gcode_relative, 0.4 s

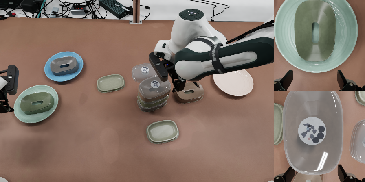R 452 -146 107, -3 3 -100, 91 41 -2, 88. L 367 540 70, 0 -1 -100, -97 -24 0, 88. Camera 0 0 802, 51 0 -86, 1 -100 1

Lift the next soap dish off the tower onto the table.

T1 G91 G1 X-1.3 Y1.1 Z-1.9 A0.0 B0.1 C0.2 S88.4
